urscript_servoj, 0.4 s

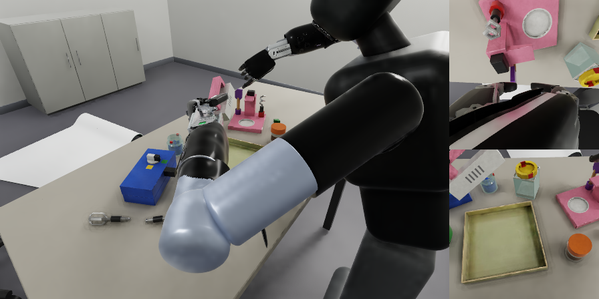R joints -113 -70 101 -81 54 -22 -16, 458 -204 140, 46 15 -88, -16 98 8, 19, tips 1 29 142, -8 67 131, -10 40 76, -28 43 76, -45 48 72. L joints -50 61 -37 -115 76 17 23, 364 98 223, 31 -95 -7, 88 32 -36, 21, tips -20 23 138, -11 62 126, 0 49 79, 16 48 69, 34 54 70. Camera -32 591 496, 49 -67 -56, -81 -59 0
servoj([-1.9667, -1.2139, 1.7657, -1.4120, 0.9388, -0.3873, -0.2805]) # right
rq_move(205) # right
set_thumb([0.001, 0.029, 0.142]) # right
set_index([-0.008, 0.067, 0.131]) # right
set_middle([-0.010, 0.040, 0.076]) # right
set_ring([-0.028, 0.043, 0.076]) # right
set_little([-0.045, 0.048, 0.072]) # right
servoj([-0.8773, 1.0722, -0.6495, -2.0052, 1.3309, 0.2961, 0.3958]) # left
rq_move(196) # left
set_thumb([-0.020, 0.023, 0.138]) # left
set_index([-0.011, 0.062, 0.126]) # left
set_middle([0.000, 0.049, 0.079]) # left
set_ring([0.016, 0.048, 0.069]) # left
set_little([0.034, 0.054, 0.070]) # left

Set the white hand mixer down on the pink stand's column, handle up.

servoj([-1.9565, -1.1995, 1.6036, -1.6489, 0.4516, -0.1260, 0.0057]) # right
rq_move(148) # right
set_thumb([0.001, 0.020, 0.144]) # right
set_index([-0.008, 0.072, 0.133]) # right
servoj([-0.9540, 1.1044, -0.8118, -2.0781, 0.8574, 0.3505, 0.7294]) # left
rq_move(255) # left
set_thumb([-0.021, 0.023, 0.139]) # left
set_index([-0.011, 0.061, 0.125]) # left
